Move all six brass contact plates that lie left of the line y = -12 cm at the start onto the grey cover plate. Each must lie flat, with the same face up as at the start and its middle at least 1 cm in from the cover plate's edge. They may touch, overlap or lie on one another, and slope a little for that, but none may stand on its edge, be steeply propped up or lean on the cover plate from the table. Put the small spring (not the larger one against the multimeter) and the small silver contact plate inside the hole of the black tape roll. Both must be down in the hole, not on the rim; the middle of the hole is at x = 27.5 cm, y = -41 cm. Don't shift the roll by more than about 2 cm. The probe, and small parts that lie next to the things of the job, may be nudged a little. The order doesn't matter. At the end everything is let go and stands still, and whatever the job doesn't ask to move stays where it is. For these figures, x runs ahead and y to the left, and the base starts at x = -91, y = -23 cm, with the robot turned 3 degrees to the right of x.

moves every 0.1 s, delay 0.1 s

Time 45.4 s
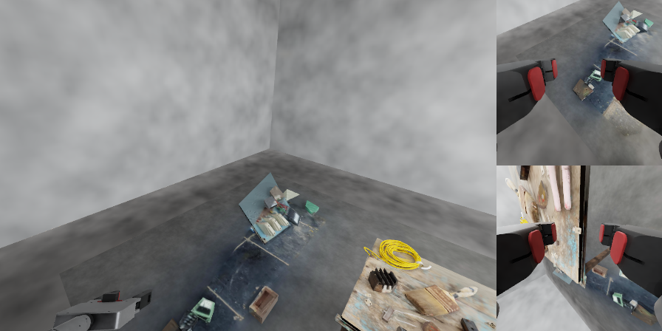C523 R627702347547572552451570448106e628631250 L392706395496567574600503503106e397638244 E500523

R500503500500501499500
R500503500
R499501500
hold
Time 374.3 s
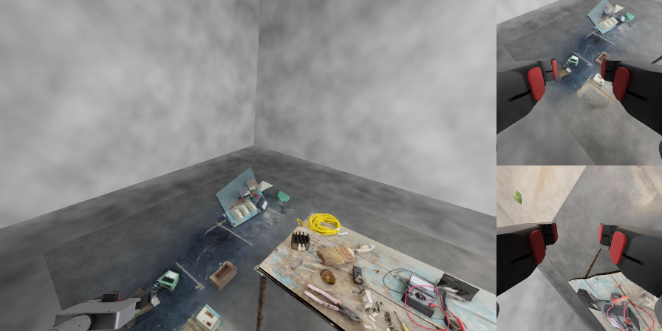C523 R740678294546588514412547492106e662610222 L391708396496567574600503503106e396641245 E500523

R489498508501499499500
R489498508
R491499506
R491499506
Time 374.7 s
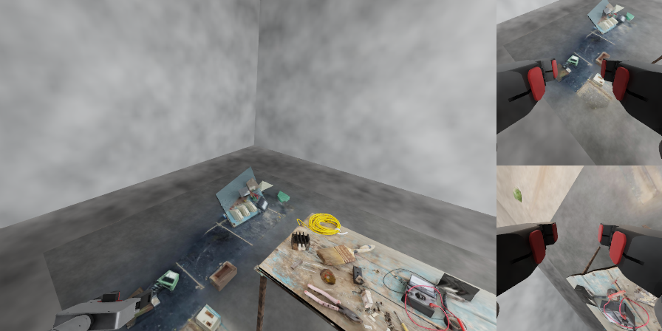C523 R736677297547587515413548492106e661611223 L391708396496567574600503503106e396641245 E500523

R490498507
R489498508500499500500
R489498508
R489498508
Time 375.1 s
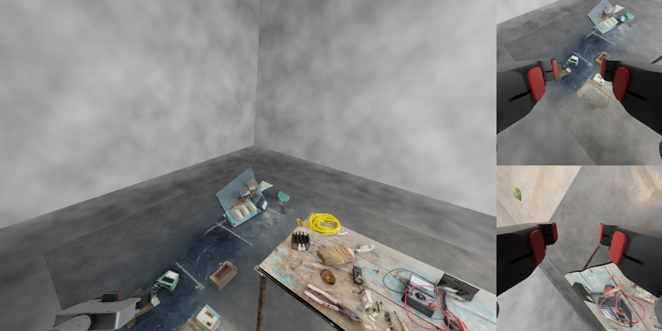C523 R731677301547587516413548491106e661612225 L391708396496567574600503503106e396641245 E500523

R489498508500499499500e495507507
R489498509e495507506
R491499507
R491499506
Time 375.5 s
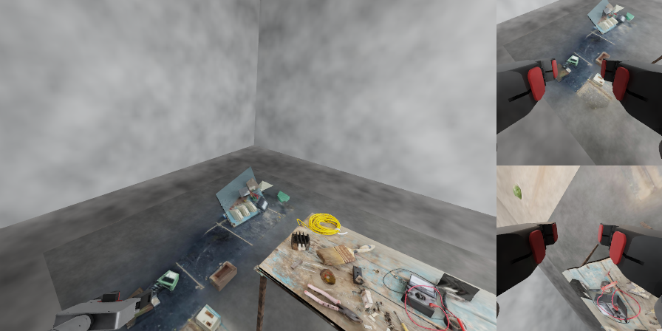C523 R726676304547587516413549490106e660614228 L391708396496567574600503503106e396641245 E500523

R489499507501499500500
R489498508
R489498509
R489499508
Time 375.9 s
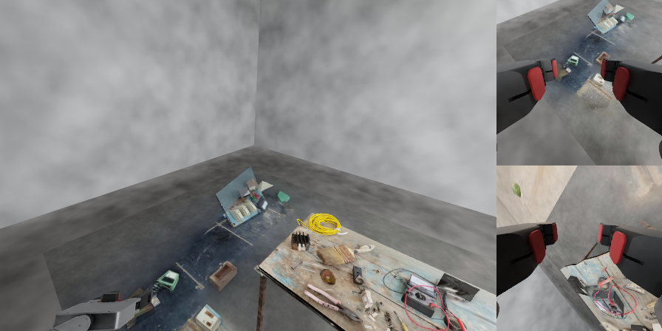C523 R722676307547587517413549490106e660615230 L391708396496567574600503503106e396641245 E500523

R489498508500499499500
R489498508
R491499506
R491499507
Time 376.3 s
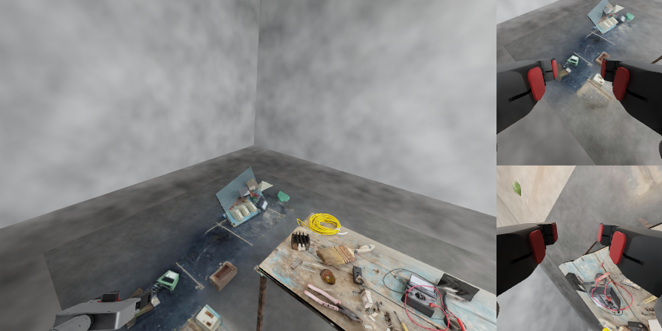C523 R718675310548586518414550489106e659616233 L391708396496567574600503503106e396641245 E500523

R490499508501499500500e494507509
R489498508e493507509
R488499508
R489499509
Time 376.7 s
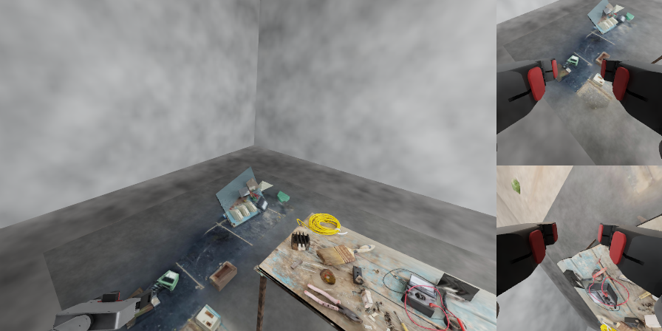C523 R713675314547586519414550489106e657618237 L391708396496567574600503503106e396641245 E500523

R489499508500499500500
R489498508
R491499506
R491499507500499499500
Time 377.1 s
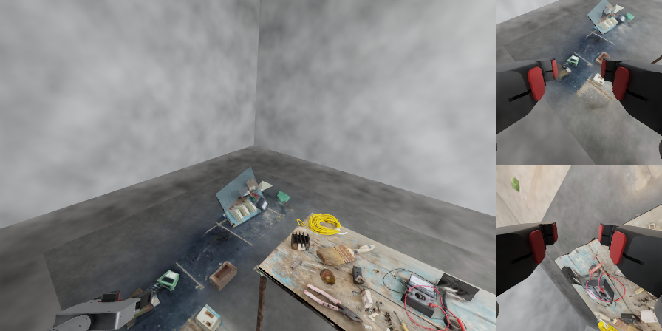C523 R709674317547586519414550488106e656619240 L391708396496567574600503503106e396641245 E500523

R490499508
R489499508
R489499508
R489499508501499500500e491507510
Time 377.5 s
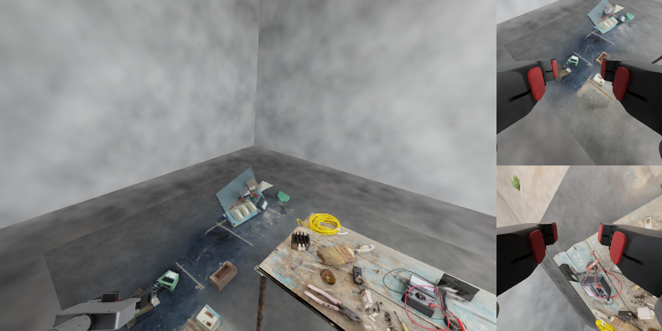C523 R704674320548586520415551487106e655620243 L391708396496567574600503503106e396641245 E500523

R488499509e490508509
R488499508
R492499506
R491499506500499499500
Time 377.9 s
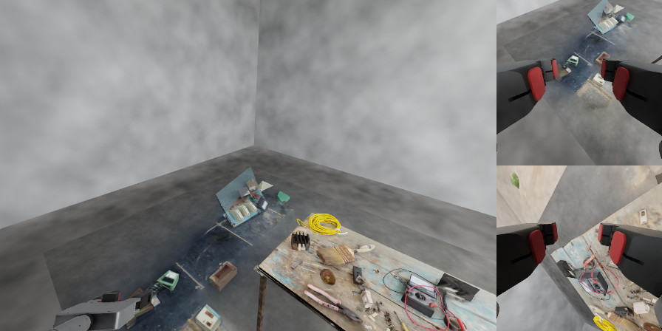C523 R699674324548585521415551487106e652622248 L391708396496567574600503503106e396641245 E500523

R489499508
R489500509
R489500508
R489499508501499500500
